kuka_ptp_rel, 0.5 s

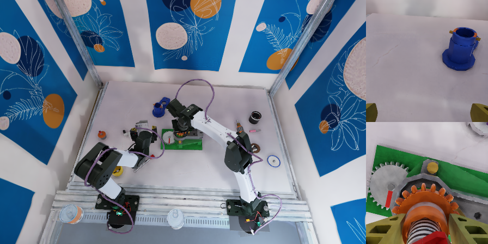R joints 46 122 113 -63 10 30, 355 25 132, 33 11 -94, 27 -96 -1, 35. L joints -27 90 23 44 -34 -14, 367 226 92, 93 15 -34, 16 -99 -1, 81. Camera -165 18 991, 55 0 -84, 4 -100 3

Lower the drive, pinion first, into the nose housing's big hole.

R: PTP_REL {A1 -0.11, A2 -0.55, A3 -2.24, A4 2.19, A5 0.34, A6 -0.03}
R: GRIP(20.6)
L: GRIP(81.5)
